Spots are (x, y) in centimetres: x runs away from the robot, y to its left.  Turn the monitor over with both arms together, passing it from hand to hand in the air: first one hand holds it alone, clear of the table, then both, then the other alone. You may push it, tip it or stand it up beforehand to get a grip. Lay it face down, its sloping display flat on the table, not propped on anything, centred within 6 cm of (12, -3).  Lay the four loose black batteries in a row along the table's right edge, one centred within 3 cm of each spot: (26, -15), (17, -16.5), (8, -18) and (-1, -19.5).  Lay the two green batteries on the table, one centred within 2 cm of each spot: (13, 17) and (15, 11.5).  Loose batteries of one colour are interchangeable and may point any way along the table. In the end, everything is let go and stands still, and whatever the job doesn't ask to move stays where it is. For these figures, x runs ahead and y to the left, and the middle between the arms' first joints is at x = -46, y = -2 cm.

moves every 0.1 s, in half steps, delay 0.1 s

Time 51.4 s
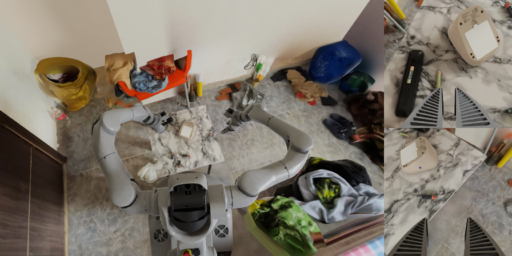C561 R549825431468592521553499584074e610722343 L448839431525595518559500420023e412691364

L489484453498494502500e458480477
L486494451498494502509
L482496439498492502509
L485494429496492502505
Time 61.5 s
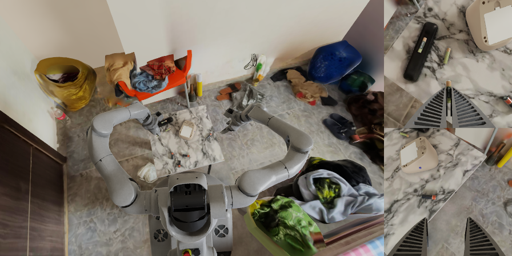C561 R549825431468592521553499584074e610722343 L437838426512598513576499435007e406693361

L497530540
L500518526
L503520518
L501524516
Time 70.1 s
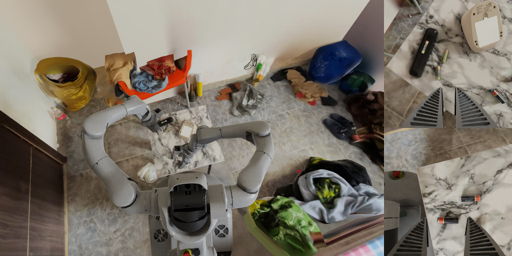C561 R474841376466594500499500600074e577738367 L437825423511599512576500435024e400687357

R494526496
R496516496
R496514496
R496514496
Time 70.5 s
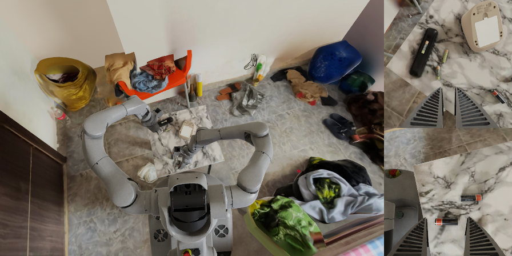C561 R473845377466594500499500600074e577740367 L437825423511599512576500435024e400687357

R496514496
R496512498
R498510496
R498510496500498500492
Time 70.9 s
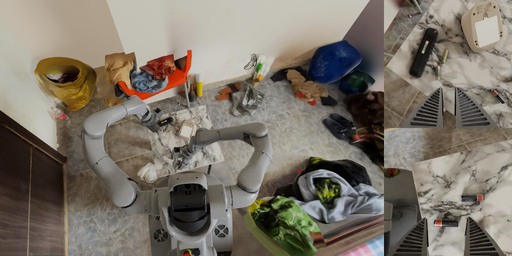C561 R473848377466594500499500600074e576741366 L437825423511599512576500435024e400687357

R498512498500498500492
R496508498498498500492
R498504496
hold
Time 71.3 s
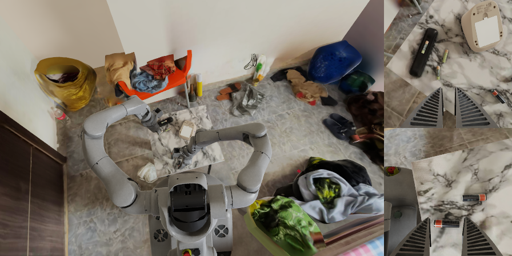C561 R473850376466594499498501600062e575742366 L437825423511599512576500435024e400687357

hold
hold
hold
R498500500500500500460
R498500500500500500460
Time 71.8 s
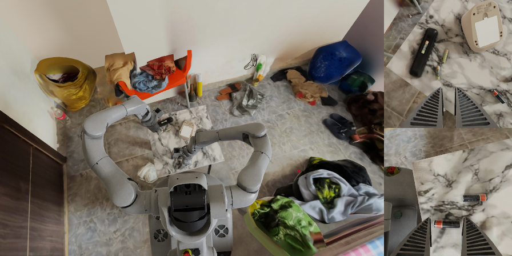C561 R473850376466594499498501600054e575742366 L437825423511599512576500435024e400687357

R500500500500500500460
R500500500500500500460
R500500500500500500460
R500486500
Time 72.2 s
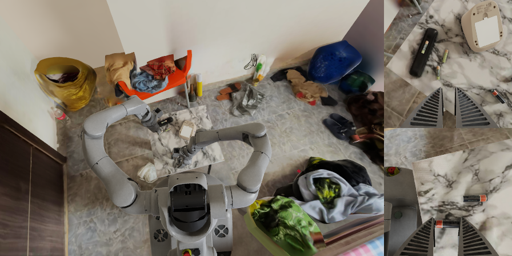C561 R473850376466594499498501600047e575741367 L437825423511599512576500435024e400687357

R500470500
R502452500
R504442502
R504464504
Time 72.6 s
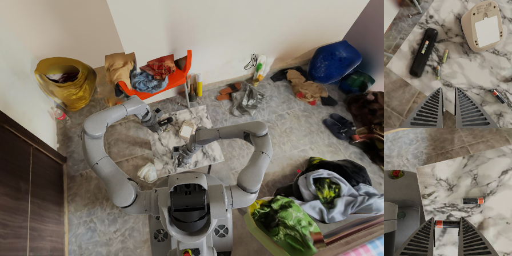C561 R472843376466594498497501600047e576739367 L437825423511599512576500435024e400687357

R504488504
R504498500
hold
hold
hold
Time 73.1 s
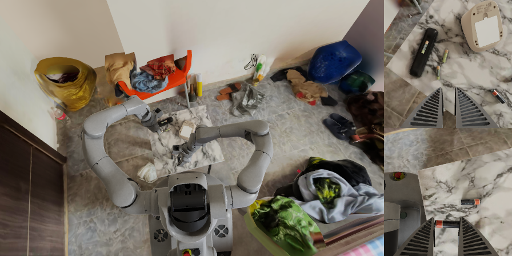C561 R472840376466594498497501600047e576737368 L437825423511599512576500435024e400687357

hold
hold
hold
R514498507
R527496516
